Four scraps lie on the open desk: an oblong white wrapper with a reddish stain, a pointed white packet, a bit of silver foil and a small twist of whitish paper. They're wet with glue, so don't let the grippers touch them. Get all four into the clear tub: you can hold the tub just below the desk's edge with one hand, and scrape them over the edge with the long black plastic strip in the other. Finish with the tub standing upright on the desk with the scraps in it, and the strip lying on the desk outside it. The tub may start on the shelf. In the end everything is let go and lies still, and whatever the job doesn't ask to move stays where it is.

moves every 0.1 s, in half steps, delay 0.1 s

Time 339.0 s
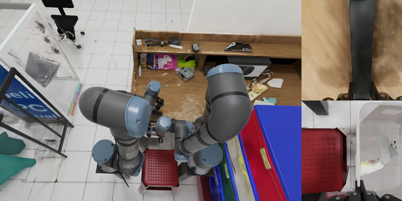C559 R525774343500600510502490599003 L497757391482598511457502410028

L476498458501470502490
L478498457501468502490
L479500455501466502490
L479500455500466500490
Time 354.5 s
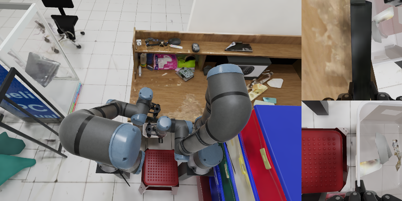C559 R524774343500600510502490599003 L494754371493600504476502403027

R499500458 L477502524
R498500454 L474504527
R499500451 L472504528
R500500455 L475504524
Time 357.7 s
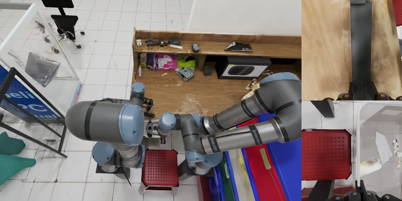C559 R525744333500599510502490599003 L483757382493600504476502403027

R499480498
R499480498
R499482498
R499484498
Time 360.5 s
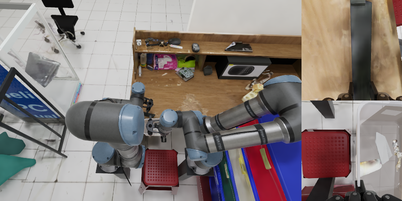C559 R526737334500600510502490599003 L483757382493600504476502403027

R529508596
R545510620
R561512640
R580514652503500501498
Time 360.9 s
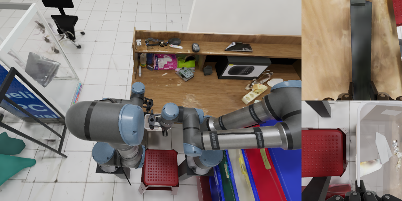C559 R529738346500599510502490599003 L483757382493600504476502403027

R599516655
R615518653504500500498
R627518645
R632518630506500500498
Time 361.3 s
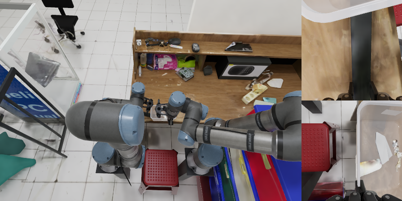C559 R541740365499599511502489599003 L483757382493600504476502403027

R629516610
R614514588506500498498
R588512563
R560508540
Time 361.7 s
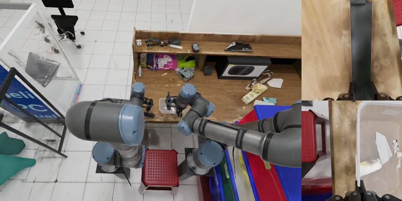C559 R556742378500599513502487599003 L483757382493600504476502403027

R534506523
R519504512
R508502505
R505502502
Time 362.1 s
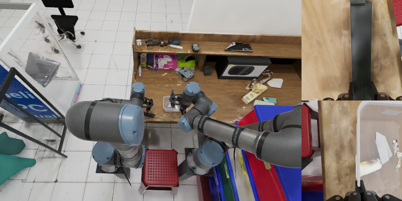C559 R560742380500599514502486599003 L483757382493600504476502403027

hold
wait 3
R500512500
R500536500
R500548500
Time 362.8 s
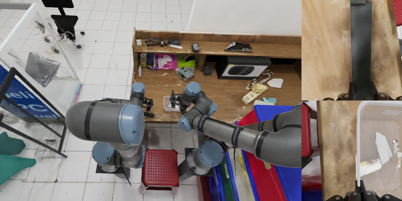C559 R560743381500599514502486599003 L483757382493600504476502403027

R500542500
R499530498
R499518498
R499508498
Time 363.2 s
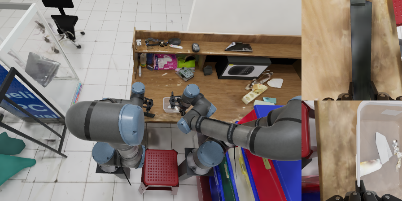C559 R560748381500599514502486599003 L483757382493600504476502403027

R499504498
hold
hold
hold
R500500500500498500518 L500500500501500502517
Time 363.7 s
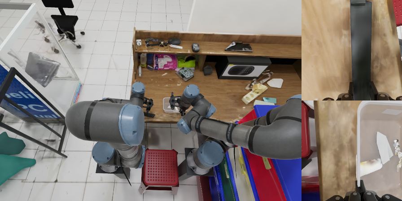C559 R560748381500599514502486599003 L483757382493600504476502403027

R500500500500498500518 L500500500501500502517
R500500500500500500518 L500500500501500502517
R500500500500500500518 L500500500500498500517
R500500500500500500505 L500500500500498500510
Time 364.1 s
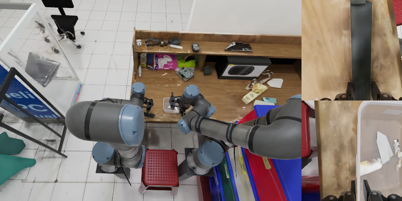C559 R560748381500599514501486599021 L483757382492600504476502403044

hold
hold
hold
hold
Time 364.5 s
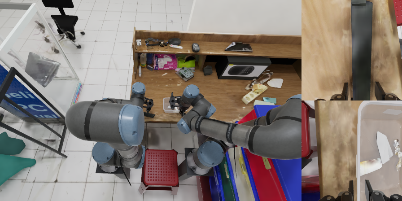C559 R560748381500599514501486599021 L483757382492600504476502403043

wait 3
R500474500 L500474500
R500448500 L500448500
R500418500500500500530 L500420500500502500530
R499398503500500500530 L500400500502502499530
R500386500500500500540 L500388500502502499540
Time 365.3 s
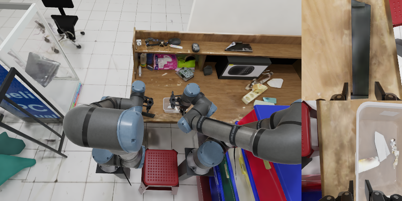C559 R560742380501599514501486599021 L483750382492600504476502403044

R500380500500500500540 L500380500502500499540
R500406500501500502540 L500408500500500500528
R500434500501500502537 L500436500500500500514
R500460500501500502529 L499462498
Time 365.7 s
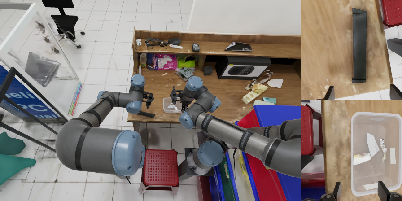C559 R560730380501599514501486599061 L483738382492600504476502403084

R501478502500500500527 L500480500
R501488502500500500515 L500490500
R501494502 L500494500
hold
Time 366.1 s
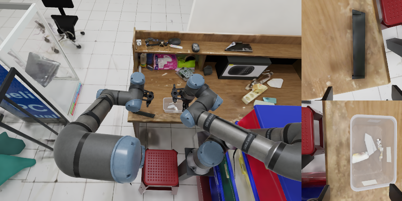C559 R560727380500599514501486599088 L483736382492600504476502403087

hold
hold
hold
hold
R500504500
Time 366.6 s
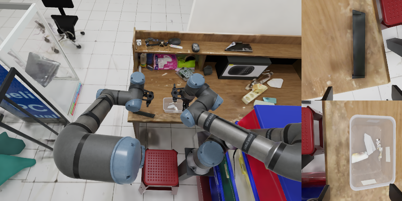C559 R560726381500599514501486599088 L483735382492600504476502403087

R499504498
hold
hold
hold
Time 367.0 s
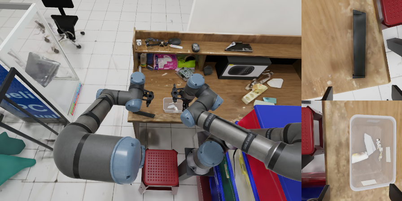C559 R560727381500599514501486599088 L483735382492600505476503403087

hold
hold
hold
hold
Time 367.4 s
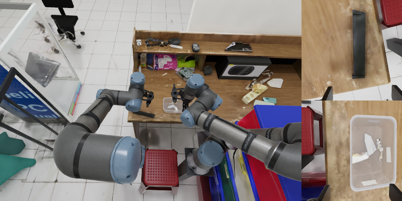C559 R560727380500599514501486599088 L483735382492600504476502403087

hold
hold
hold
hold
